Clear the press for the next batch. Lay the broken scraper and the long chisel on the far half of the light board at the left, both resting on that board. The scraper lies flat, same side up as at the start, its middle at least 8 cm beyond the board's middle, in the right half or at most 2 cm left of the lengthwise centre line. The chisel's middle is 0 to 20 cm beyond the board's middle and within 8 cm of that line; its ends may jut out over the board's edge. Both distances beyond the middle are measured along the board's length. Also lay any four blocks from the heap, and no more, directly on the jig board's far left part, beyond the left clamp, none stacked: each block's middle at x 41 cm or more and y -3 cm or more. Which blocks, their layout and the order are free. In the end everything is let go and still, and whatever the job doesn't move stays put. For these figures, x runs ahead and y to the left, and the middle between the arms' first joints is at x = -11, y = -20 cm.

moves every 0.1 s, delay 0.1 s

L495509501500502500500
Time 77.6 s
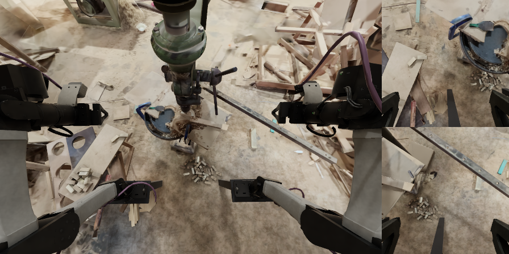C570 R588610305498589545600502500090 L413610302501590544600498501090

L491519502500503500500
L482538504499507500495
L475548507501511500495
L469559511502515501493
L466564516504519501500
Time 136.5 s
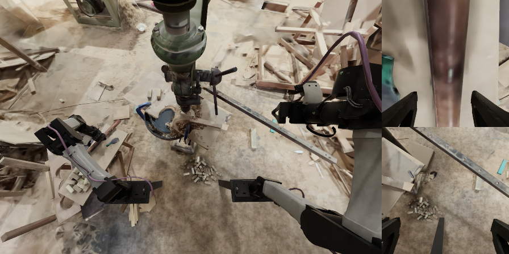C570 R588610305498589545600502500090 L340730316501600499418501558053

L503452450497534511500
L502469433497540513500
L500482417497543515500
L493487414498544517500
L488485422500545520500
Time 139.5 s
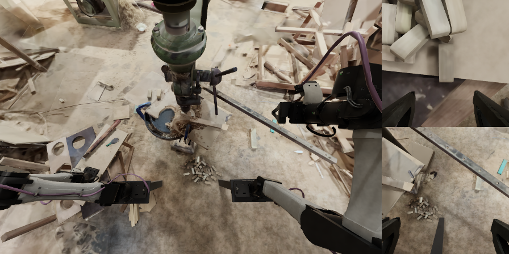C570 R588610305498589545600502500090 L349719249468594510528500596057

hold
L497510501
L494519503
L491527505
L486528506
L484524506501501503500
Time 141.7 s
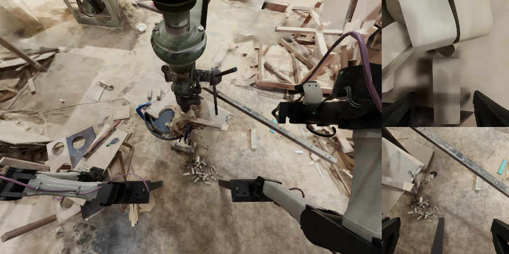C570 R588610305498589545600502500090 L345737250468594510528500596057

hold
L500500500500500500460
L500500500500500500460
L500500500500500500460
L500500499500500500478
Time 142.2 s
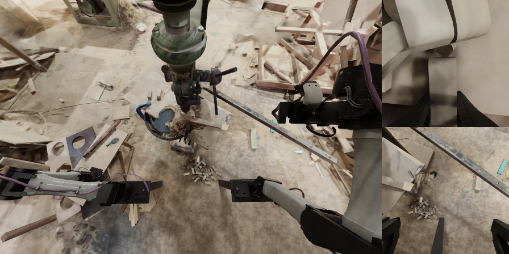C570 R588610305498589545600502500090 L345737251468594510528499596023

L500500499500500500478
L500500499499500500478
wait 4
L500489500
L500479500
L500462500500502500490
L496448501500504501490
L499436508500509502490
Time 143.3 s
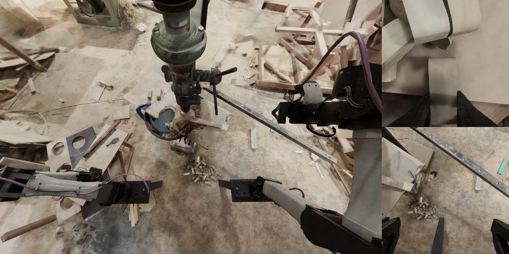C570 R588610305498589545600502500090 L347731251469595510529499596023

L504431515500514501490
L522435534500519499490
L534441551500521496490
L545449562499522495490
L549453563499520494490
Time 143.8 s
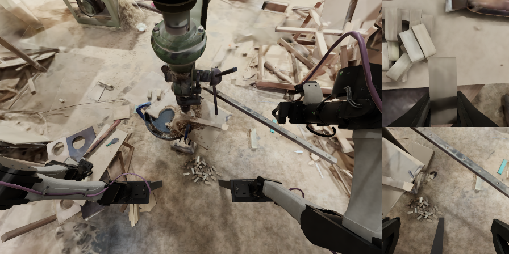C570 R588610305498589545600502500090 L348705263466592517548501588023

L549454559498517494490
L546453556497515495490
L541450556497514496490
L537448556497513498490
L539450556497513498490
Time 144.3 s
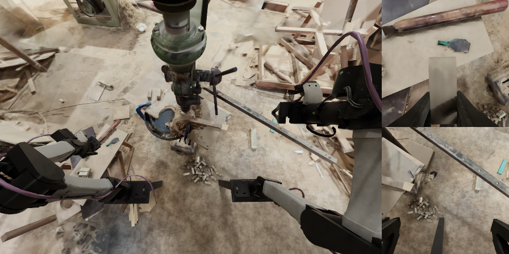C570 R588610305498589545600502500090 L366686293476593527573499568023

L541453555496513498490
L544458556496514498490
L544462557497514499490
L547474558496515499490
L549483557495515499490
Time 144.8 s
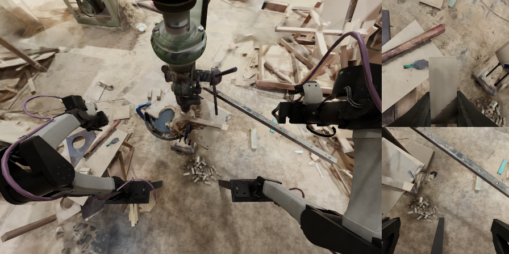C570 R588610305498589545600502500090 L384668322483593534588498548022

L551490558495515500490
L551493560496515500490
L549495559497515501490
L547497558497514501490
L542498551497514501490
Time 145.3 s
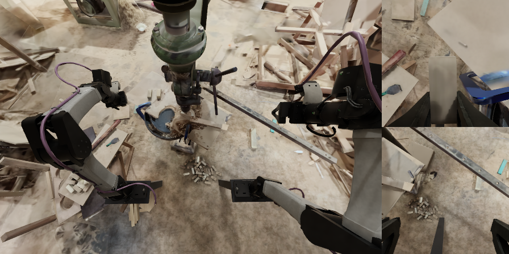C570 R588610305498589545600502500090 L407665350493594535597498524022

L539499547497513501490
L531507535497513501490
L525515527497513501490
L515523512496511501490
L507525505497509501490
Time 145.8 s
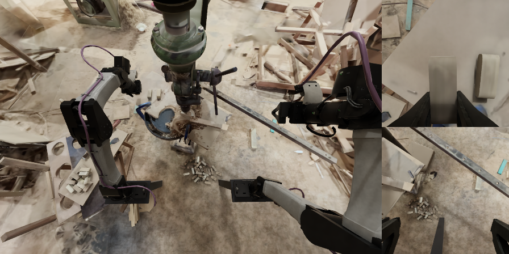C570 R588610305498589545600502500090 L422669369497594535600500508022

L503520501499506500490
L501514503501504500490
L501512503
L500511502
L500510501
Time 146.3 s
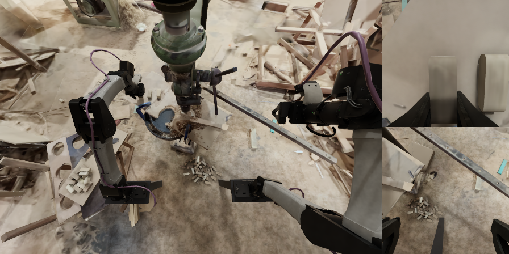C570 R588610305498589545600502500090 L423676370498594533600501503022

L500508501
L500506501
L500504500
L500504500
L500503499
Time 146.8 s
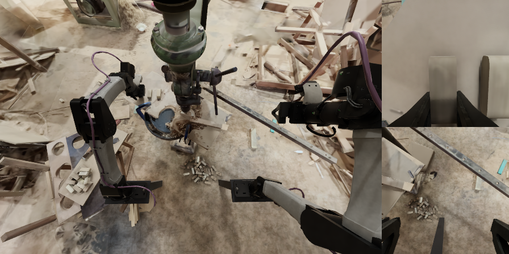C570 R588610305498589545600502500090 L423678370498594533600501502022

L500503500
L500503499
hold
hold
hold
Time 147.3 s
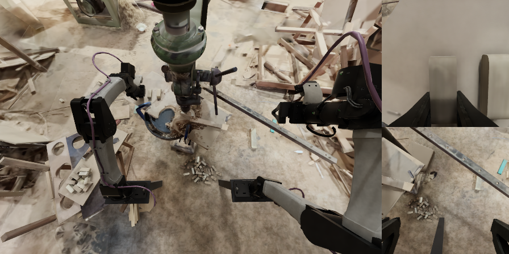C570 R588610305498589545600502500090 L423678370499594533600500501022

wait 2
L500499500500500500519
L500498500500500500519
L500488502502500500517
L500478504504500500500
L500461507508500500500
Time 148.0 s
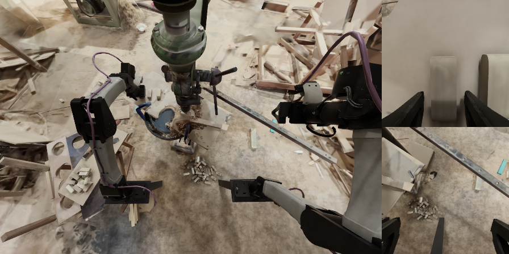C570 R588610305498589545600502500090 L423678370499594533600500501040

L500445509511500500500
L495428505512497500500
L489416500511494500500
L470433478507490500500
L451455458504487500500
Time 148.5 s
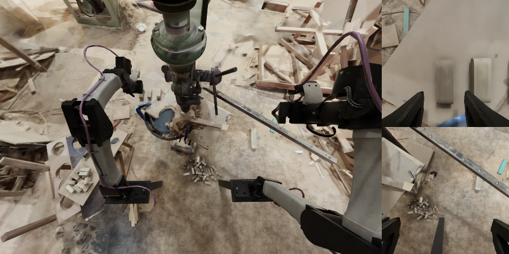C570 R588610305498589545600502500090 L423665371499592540600500502040

L435478440501485499500
L430489438501485499500
L434491444504487500500
L440490448506489501500
L443492449507490502500
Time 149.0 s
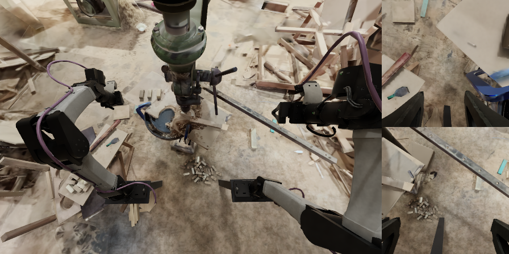C570 R588610305498589545600502500090 L395665342493594533597499524040

L443494448507491502500
L443500447507491502500
L444504447506491502500
L446508447506492503500
L448510447506493503500
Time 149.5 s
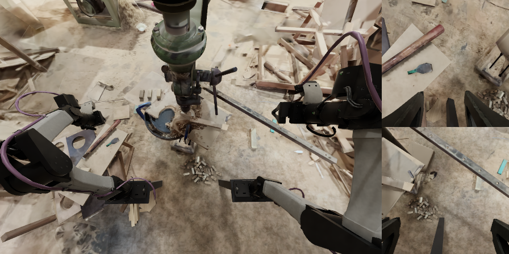C570 R588610305498589545600502500090 L374671318489594532592498539040

L449513447505493504505
L448513447505493504505
L447515448505493505500
L447519446504493504500
L449526444502494503500
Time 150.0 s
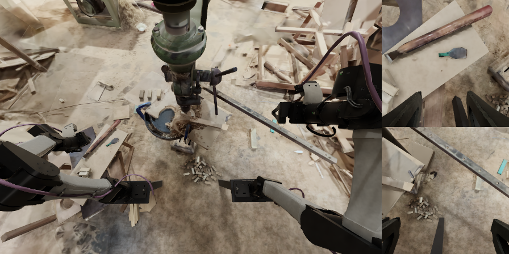C570 R588610305498589545600502500090 L353680292483594531584497554044

L451528443501494502500
L450527443501494502500
L447524444501494503500
L442521444502494505500
L441521443501494505500
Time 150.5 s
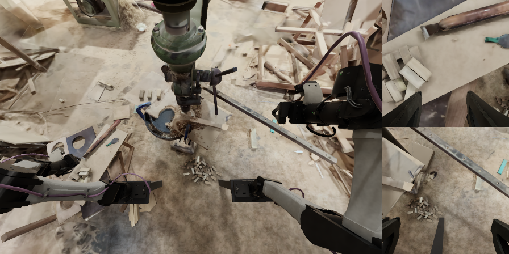C570 R588610305498589545600502500090 L335695265481595526574496567044

L445521445501494504500
L448521447501494503500
L455518453501495502500
L460517456501495501500
L469516463501495500500
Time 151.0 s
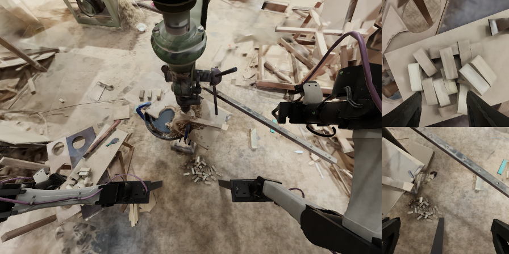C570 R588610305498589545600502500090 L314707242475594522566500576044

L476517469501495499500
L485518479501496498500
L489518485501497498500
L494515491501497498500
L495512494
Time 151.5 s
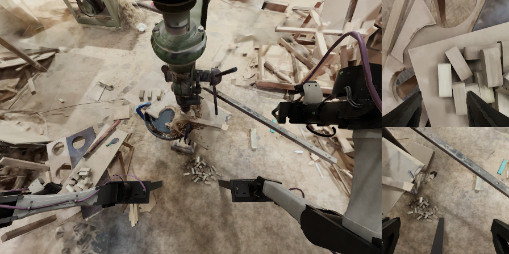C570 R588610305498589545600502500090 L305715231473594520561500580044

L496508496
L494505496
L494503496500498501500
L494502496
L494499496
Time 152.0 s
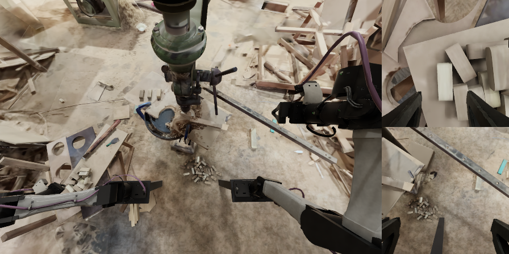C570 R588610305498589545600502500090 L305720231475595520560499580044

L495498496
L495498496
L496498496
L496498496
L497498496
L497498497
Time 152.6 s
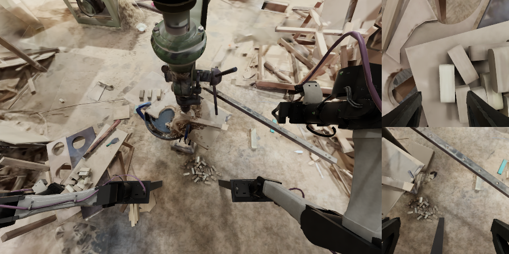C570 R588610305498589545600502500090 L304720230474594520560500580044

L500500499
hold
L502501501
L502501501
L502501501
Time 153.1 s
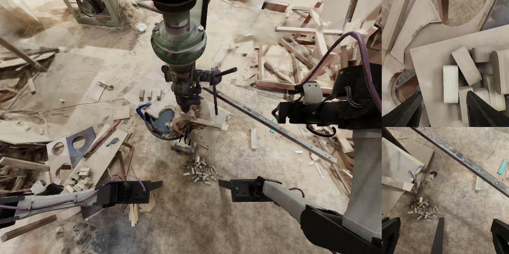C570 R588610305498589545600502500090 L303720229473594520559500581044

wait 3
L503497509500498500500
L505493517500497500500
L509487530500494500505
L508478541500493501505
L501470544500492504500
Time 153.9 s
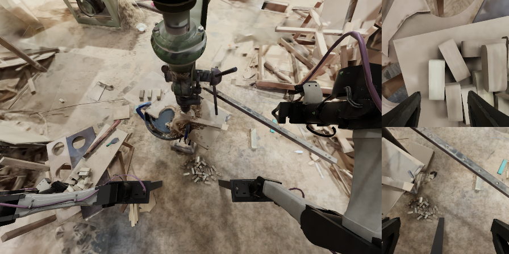C570 R588610305498589545600502500090 L311722236479596519555495583048

L492465539500491508500
L489473527499490508500
L491483519499490507500
L492492511499491506500
L492495507500493505500
